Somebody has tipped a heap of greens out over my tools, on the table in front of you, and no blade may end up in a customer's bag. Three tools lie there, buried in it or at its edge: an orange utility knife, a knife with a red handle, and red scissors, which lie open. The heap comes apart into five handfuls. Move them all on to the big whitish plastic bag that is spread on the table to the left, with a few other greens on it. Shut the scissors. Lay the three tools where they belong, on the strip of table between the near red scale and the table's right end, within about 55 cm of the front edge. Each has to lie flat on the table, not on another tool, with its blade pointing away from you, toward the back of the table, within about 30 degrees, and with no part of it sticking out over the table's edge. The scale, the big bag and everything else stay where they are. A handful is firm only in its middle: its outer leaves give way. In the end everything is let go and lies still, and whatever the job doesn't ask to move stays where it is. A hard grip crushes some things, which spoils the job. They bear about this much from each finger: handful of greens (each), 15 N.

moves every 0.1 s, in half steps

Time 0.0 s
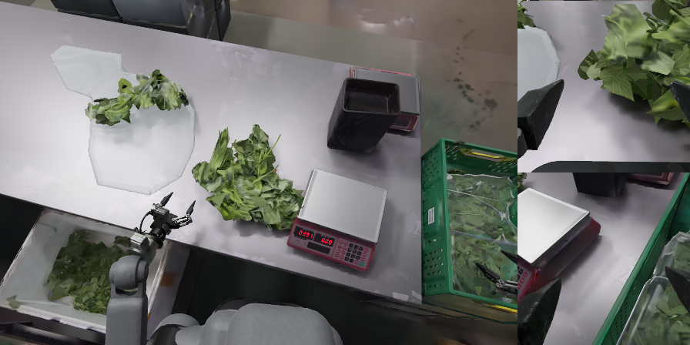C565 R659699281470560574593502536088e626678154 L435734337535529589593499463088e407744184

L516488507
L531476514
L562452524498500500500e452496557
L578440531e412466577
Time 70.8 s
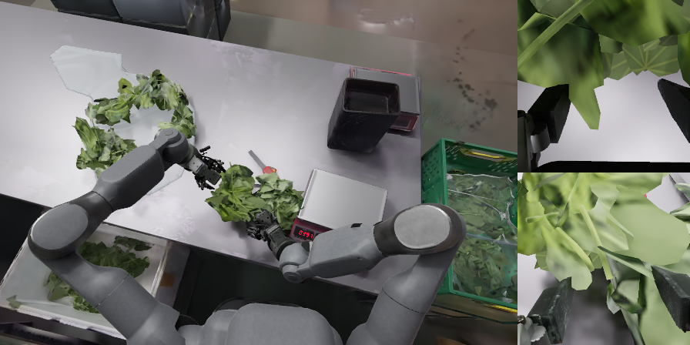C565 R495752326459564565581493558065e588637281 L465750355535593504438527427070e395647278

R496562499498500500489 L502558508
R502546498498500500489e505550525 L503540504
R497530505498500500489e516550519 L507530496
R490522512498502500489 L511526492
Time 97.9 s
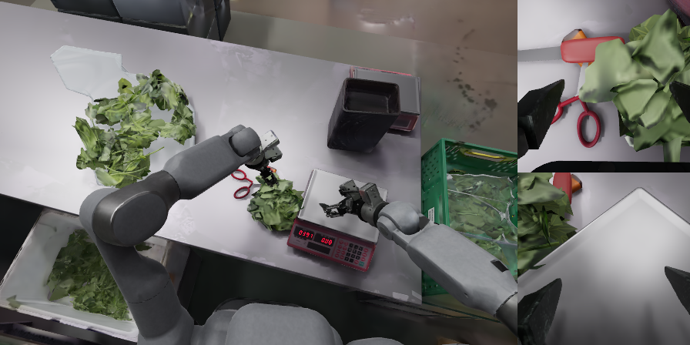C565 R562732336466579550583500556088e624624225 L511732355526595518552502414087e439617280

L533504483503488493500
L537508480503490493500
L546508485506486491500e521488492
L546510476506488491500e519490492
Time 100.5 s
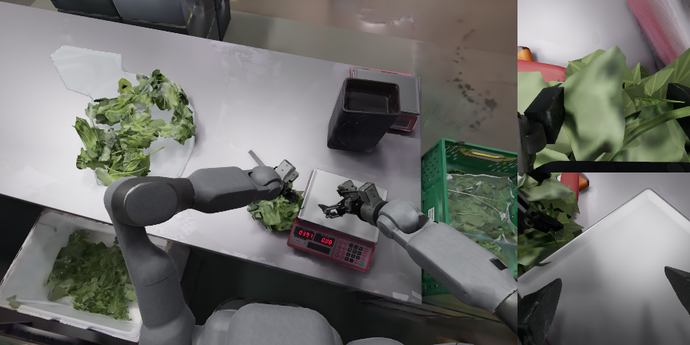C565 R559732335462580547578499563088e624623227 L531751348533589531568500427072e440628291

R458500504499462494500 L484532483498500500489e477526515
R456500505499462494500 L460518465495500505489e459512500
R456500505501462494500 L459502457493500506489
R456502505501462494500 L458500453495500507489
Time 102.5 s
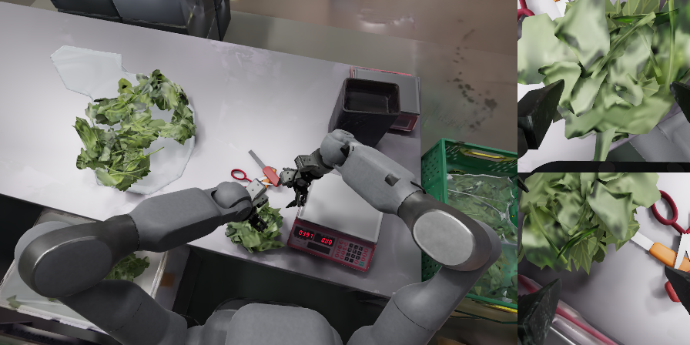C565 R517734333456589487467498595088e590625271 L496737315515598516568501426088e423609261

R486508501500478498500 L458484464495498505500e505470442
R480508502500478498500e489526529 L460480463495498505500e515464432
R486508501500484498500e500526522 L465486477
R484506501500484500500 L470492482499500504500
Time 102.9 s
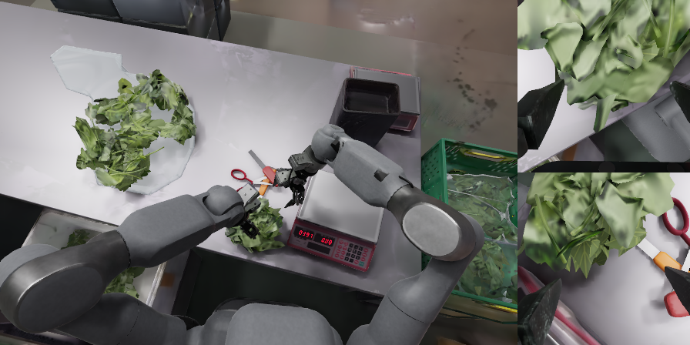C565 R514736333460589480455499589088e588628275 L489734309512598513568501426088e424604251

R488508502502480500500 L475496478e522478459
R488510502502482498500 L478496482496498503500e534474458
R490508500500486498500 L477498488
R494506501500488500500e503520514 L484498491
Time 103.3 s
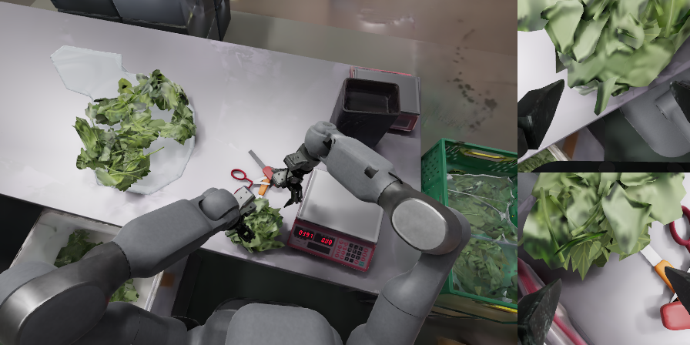C565 R513737333464590476444499583088e585631279 L486733306511599512568501427088e428601245

R496508501502488500500e507524515 L491500494e536482474
R492510500500486500500 L495500497e548480476
R492510500500484500500 L493500504
R494512501502484500500 L496502503
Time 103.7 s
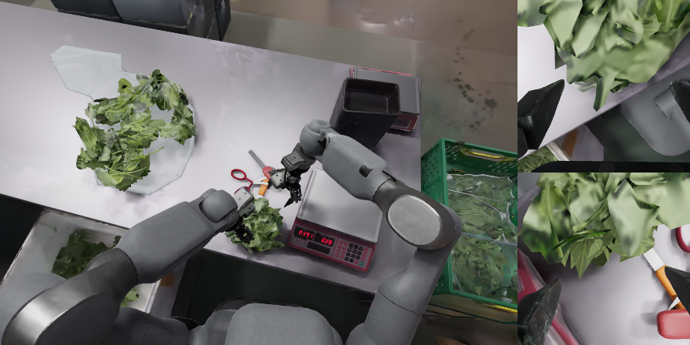C565 R512739332467590474436499577088e584634281 L485733305511599512568501427088e433599242

R496512501502486500500
R496508501500492500500 Le521494492
R496504501e505510505 Le521492492
L496498501
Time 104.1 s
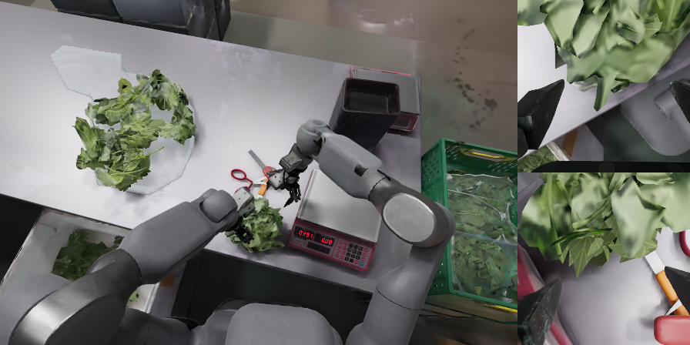C565 R512741332469591472432499573088e583636283 L485733305511599512568501427088e435598241

hold
hold
hold
hold
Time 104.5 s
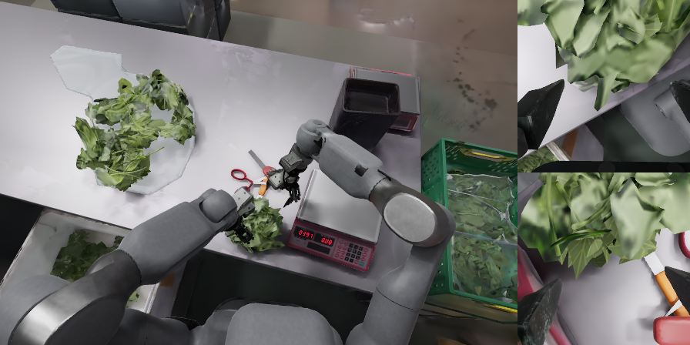C565 R511741332468591472432499573088e583636283 L485733305511599512568501427088e435598241

hold
hold
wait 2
L495522497502500498494
L490544492503500495494
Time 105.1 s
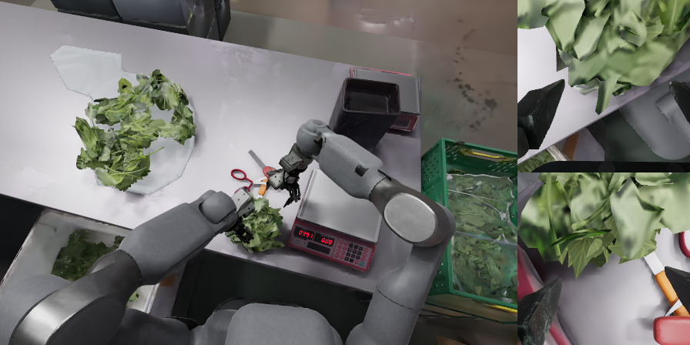C565 R511741332468591472432499573088e583636283 L485735306512598514568502427086e435599242

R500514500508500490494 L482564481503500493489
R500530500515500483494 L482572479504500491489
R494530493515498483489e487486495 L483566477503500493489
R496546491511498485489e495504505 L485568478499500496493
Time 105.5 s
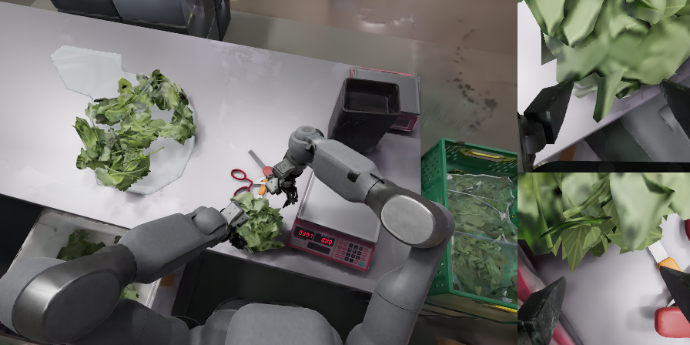C565 R512746333478596481433499574079e581634282 L482748304517597518568501426073e431602250

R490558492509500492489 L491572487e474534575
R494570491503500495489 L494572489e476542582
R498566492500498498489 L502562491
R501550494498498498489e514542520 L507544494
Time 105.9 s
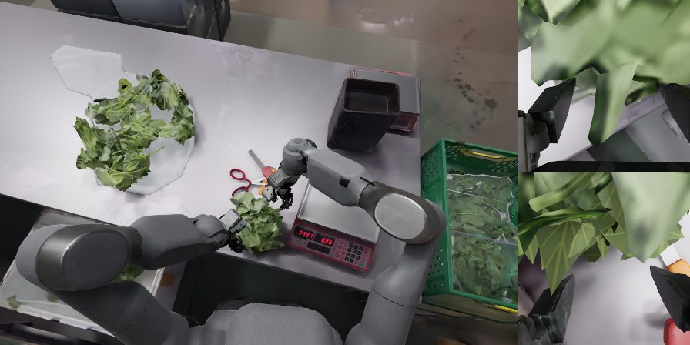C565 R512758333481597484432499574065e580638285 L480760302518597517568500427071e428608263

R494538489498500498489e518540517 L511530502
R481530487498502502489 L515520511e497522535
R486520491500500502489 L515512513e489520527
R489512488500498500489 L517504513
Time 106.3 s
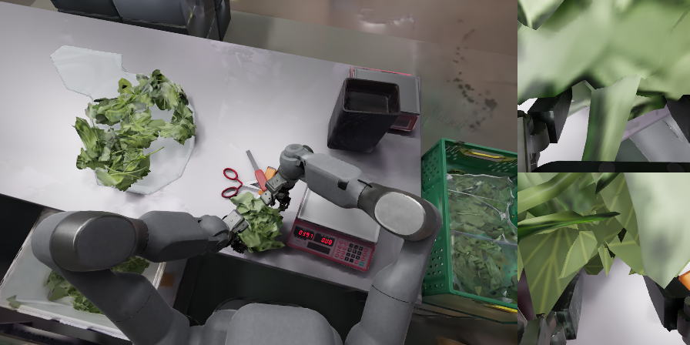C565 R510763331481597484433499574051e582643287 L482764303518597516568500427071e429611269

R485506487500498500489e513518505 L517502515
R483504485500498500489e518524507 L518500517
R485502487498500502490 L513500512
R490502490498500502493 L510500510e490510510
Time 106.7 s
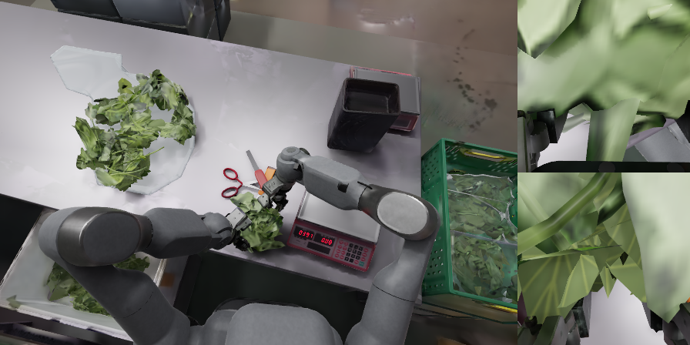C565 R508764329481597484432499574037e584646288 L484765305517597516568500427071e430612271

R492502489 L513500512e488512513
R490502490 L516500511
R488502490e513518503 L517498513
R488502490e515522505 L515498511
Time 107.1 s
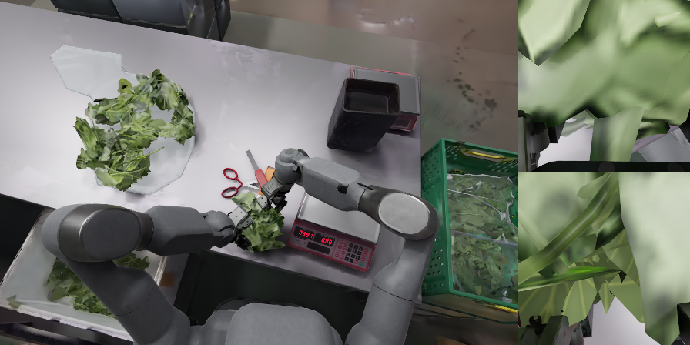C565 R507765328482597484433499574035e585647288 L485765306517597516568500427071e429614273

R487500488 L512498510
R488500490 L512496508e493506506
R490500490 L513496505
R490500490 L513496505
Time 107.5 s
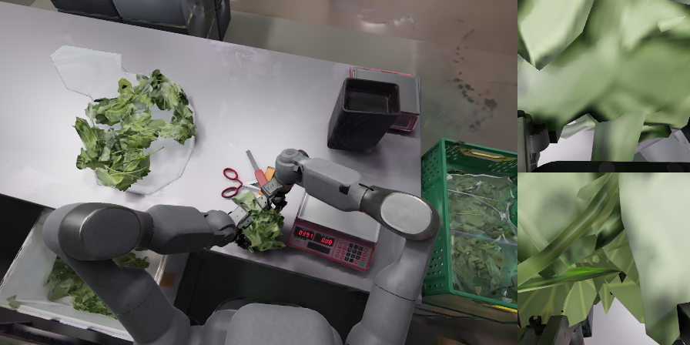C565 R507765328481597484433499574035e587649288 L485766307516597516568500427071e429614273

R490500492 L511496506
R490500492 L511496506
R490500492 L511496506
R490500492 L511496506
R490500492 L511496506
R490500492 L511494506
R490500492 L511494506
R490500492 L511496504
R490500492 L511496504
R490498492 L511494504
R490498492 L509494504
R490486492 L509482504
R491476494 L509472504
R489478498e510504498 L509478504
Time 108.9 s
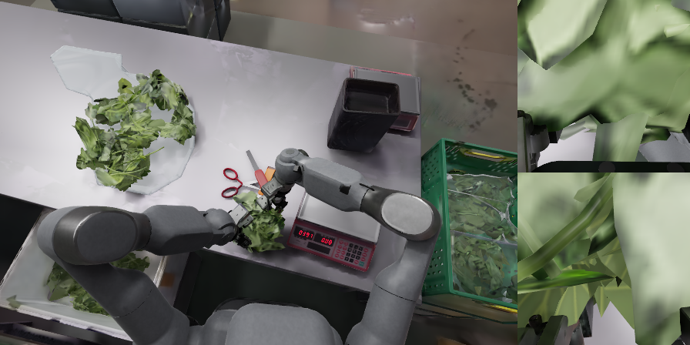C565 R508763327482597483432500574035e587648288 L485763307517597516568501427071e428613271

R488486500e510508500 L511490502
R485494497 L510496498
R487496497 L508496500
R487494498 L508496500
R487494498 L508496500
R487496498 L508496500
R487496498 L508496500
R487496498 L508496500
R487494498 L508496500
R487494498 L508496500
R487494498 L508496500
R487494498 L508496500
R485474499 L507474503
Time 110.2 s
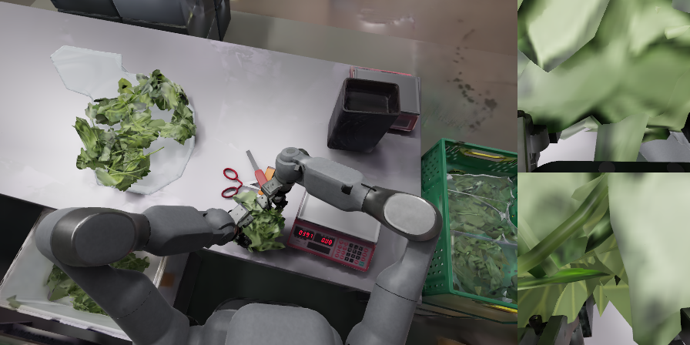C565 R508762327482597483433500574035e588649288 L485762307517597516568500427071e427613270

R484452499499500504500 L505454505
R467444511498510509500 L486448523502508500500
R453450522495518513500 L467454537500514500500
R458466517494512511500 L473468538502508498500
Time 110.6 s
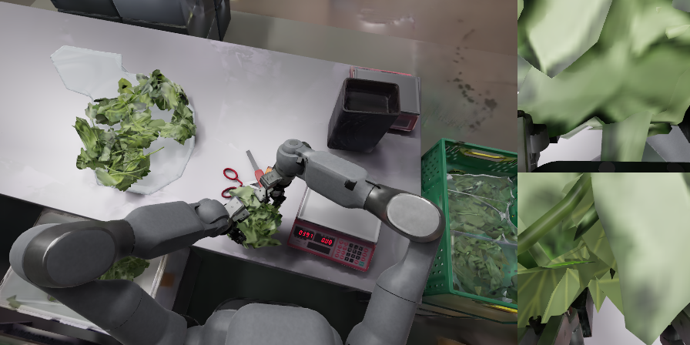C565 R504754330477596482439500579035e588648287 L481754310517598514563500422071e422610263

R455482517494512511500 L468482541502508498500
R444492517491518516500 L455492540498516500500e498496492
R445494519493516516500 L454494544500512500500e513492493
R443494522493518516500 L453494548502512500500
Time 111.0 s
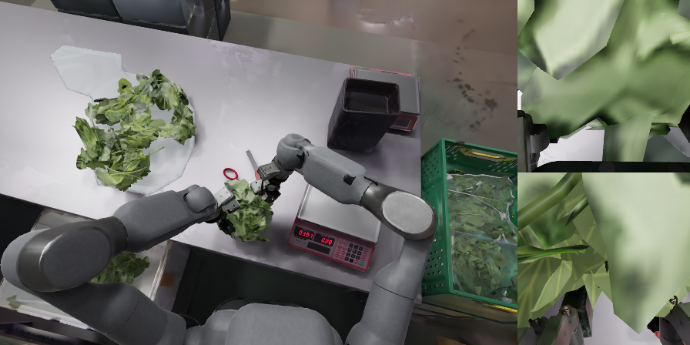C565 R497753334467592480448500586035e587652289 L472753317517598511554501416071e421610261

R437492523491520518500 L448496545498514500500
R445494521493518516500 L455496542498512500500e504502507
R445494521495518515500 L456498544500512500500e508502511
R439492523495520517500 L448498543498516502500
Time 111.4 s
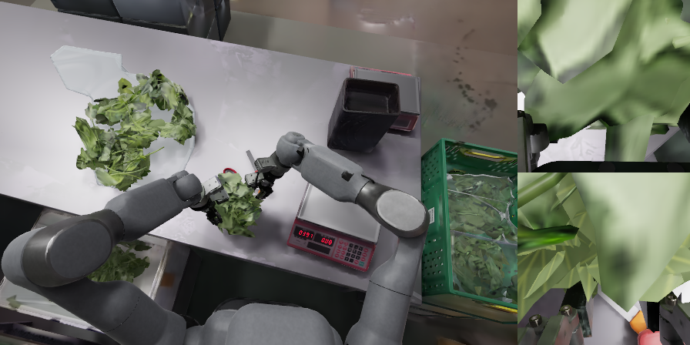C565 R488752339456588481461500592035e586657291 L462752326516598508544500410071e420611263

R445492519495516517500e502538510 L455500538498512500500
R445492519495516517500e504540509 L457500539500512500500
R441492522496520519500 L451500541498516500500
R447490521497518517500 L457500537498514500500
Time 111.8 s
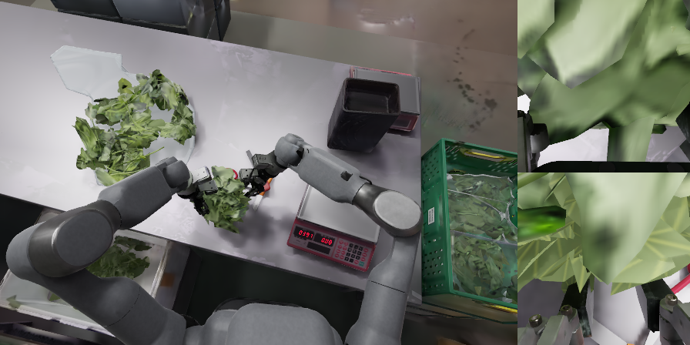C565 R479752343445582485473500596035e586664293 L452752334515599506534501406071e418614266

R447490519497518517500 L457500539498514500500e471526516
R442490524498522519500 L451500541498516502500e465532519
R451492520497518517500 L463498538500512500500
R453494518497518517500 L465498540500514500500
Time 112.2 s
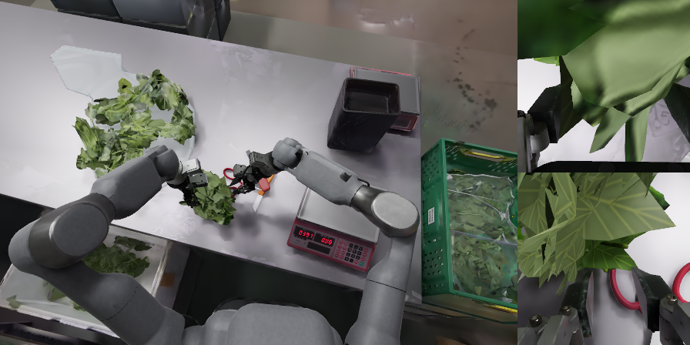C565 R469750348434575492487500599035e587670294 L443752341514599503523500403071e414619269

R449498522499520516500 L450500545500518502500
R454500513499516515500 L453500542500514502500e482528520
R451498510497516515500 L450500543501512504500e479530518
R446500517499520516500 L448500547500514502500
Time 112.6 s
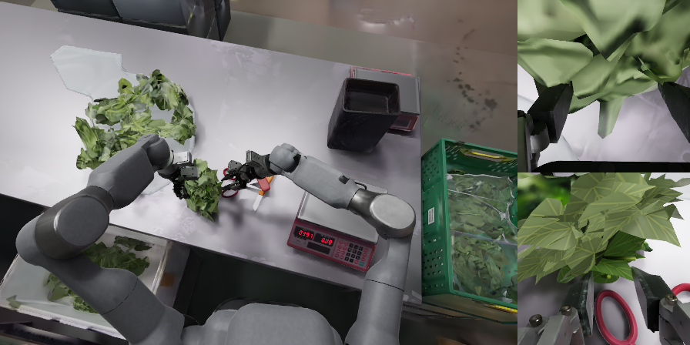C565 R460749353426567502501499600035e587676294 L434752348513599501510499401071e412624274

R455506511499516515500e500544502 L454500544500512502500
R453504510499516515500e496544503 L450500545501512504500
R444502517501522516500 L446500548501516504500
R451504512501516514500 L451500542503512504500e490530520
